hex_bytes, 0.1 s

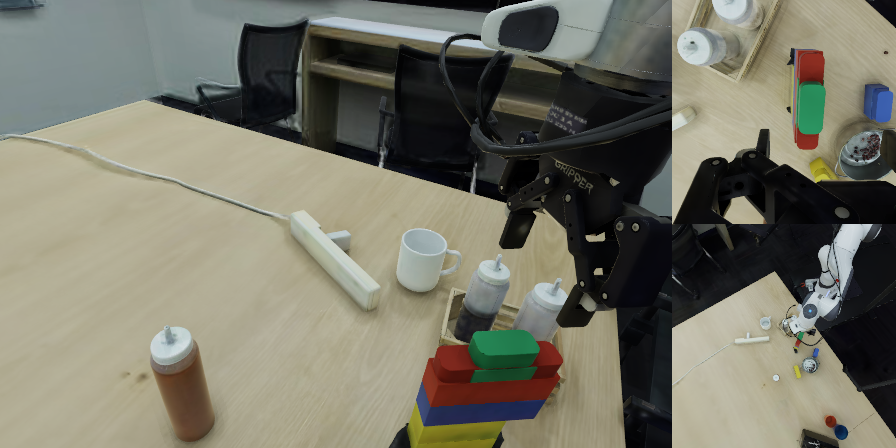R 179 215 240, 0 100 0, 11 0 -99, 88. Camera 485, 3 57 82, 100 -5 0

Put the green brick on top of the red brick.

done
